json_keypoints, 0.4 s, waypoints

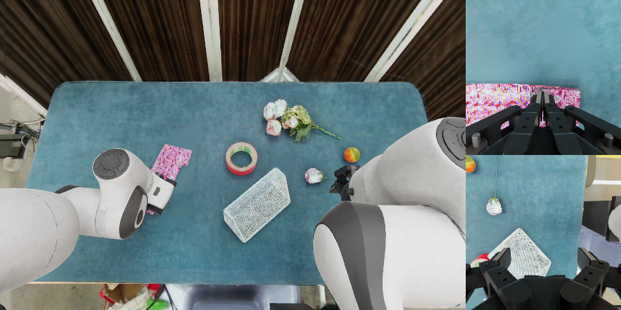R 324 -246 303, -3 2 -100, -100 -1 3, 85. L 409 203 29, 0 0 -100, -92 39 0, 1. Camera 241 -33 851, 35 0 -94, 1 -100 0
{"right": {"points": [328.4, -247.7, 423.2, 376.7, -245.2, 301.5, 271.9, -246.5, 305.1]}, "left": {"points": [408.1, 203.2, 149.5, 398.7, 207.5, 29.4, 418.4, 199.1, 29.5]}}

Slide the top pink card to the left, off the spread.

{"left": {"points": [408.1, 205.4, 146.5, 398.8, 209.1, 26.5, 417.3, 201.5, 26.5]}}
